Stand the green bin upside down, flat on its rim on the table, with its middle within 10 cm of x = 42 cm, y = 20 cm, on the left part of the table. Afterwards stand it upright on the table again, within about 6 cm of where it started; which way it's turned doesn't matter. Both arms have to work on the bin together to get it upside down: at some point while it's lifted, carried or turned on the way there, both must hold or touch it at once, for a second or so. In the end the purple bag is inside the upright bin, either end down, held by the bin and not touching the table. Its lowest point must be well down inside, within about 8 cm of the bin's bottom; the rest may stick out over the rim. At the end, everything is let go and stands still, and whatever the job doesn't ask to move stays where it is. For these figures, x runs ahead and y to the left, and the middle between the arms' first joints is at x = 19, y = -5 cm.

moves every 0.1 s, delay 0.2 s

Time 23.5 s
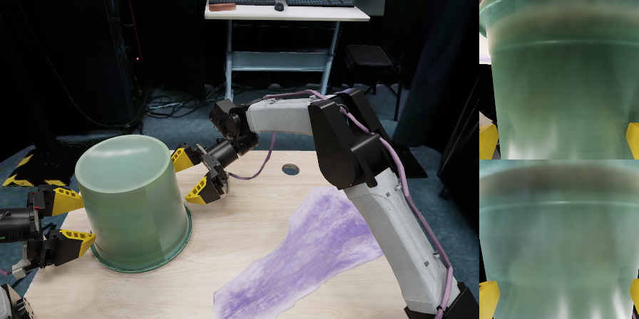C540 R472618367420535451552500415094 L436617344580541545450502587093

R485493482500496505500 L502493510508499497500
R484492479500495505500 L503491508508500496500
R484485478500494505495 L504490507508501496495
R485479476500493505495 L506488506507501495495
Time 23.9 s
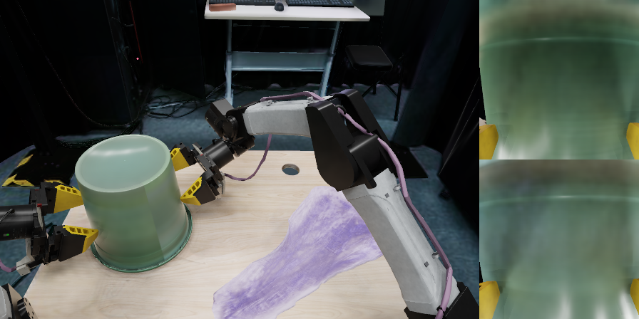C540 R470617367419534452552501414094 L436617346579540547448501586093

R485469476500493506495 L506482505507501494495
R485459476499493507495 L507477504507501494495
R486448476499493509495 L508465505507501494495
R487438476498493511495 L509454505507501493495
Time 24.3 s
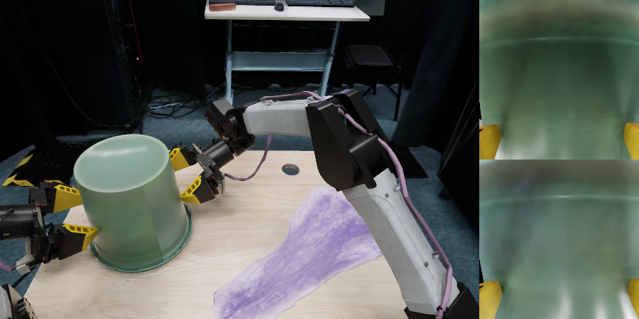C540 R470617367420534451552499414090 L435617346579540548448501585089

R488431477501493515495 L511446505509502493495
R490424477503492518495 L513444505510502494495
R489431476504492517495 L513457504509502493495
R492430475508492520495 L515459505514503495495
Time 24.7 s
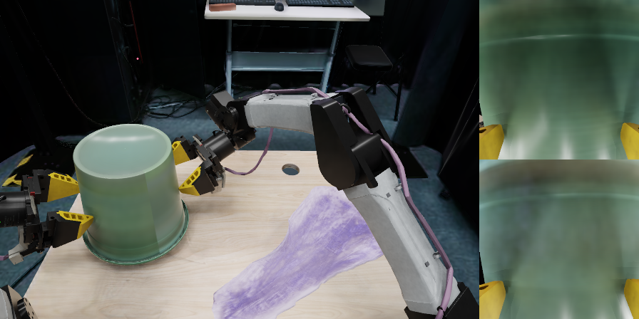C540 R470611368419532451551500414085 L435608347577540549447497585084

R495429475512491523495 L517459505519505497495
R498428475517491527495 L521456505524506501495
R499428475521491530495 L522455505528507503495
R500435475523491530495 L524459505529508504495
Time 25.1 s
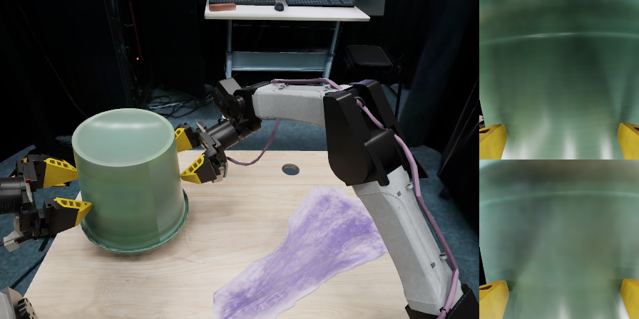C540 R472602369416529453550508414080 L437600347575539553447488584080

R501440475525491529495 L524465506529509504495
R501447476526491528495 L524471506529511503495
R502450476528491528495 L525474507529512504495
R502454476530491528495 L525478507530513505495
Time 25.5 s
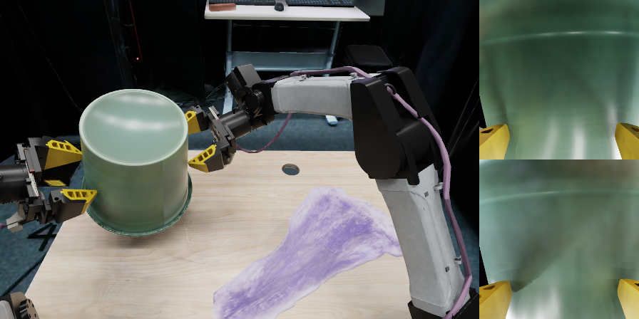C540 R477594370412523459546530417076 L441591347573534559452464580076

R503455476531492527509 L525480507531514506495
R503456475533492527500 L525483509532515506495
R504456475535493527500 L525486510532515507495
R504456475536493526500 L525486509533516508495
